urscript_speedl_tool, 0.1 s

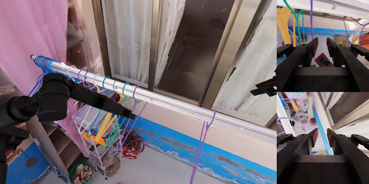R 454 420 464, -14 84 53, 72 -28 63, 28. L -39 556 447, 47 81 35, 81 -25 -53, 27. Camera 2086, 0 68 73, 100 0 0

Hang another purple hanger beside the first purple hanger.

speedl(in_tool([0.000, 0.000, 0.000, 0.00, 0.00, 0.00]), a=5) # right
rq_move(173) # right
speedl(in_tool([-0.019, -0.085, -0.001, 0.02, 0.01, -0.02]), a=5) # left
rq_move(171) # left
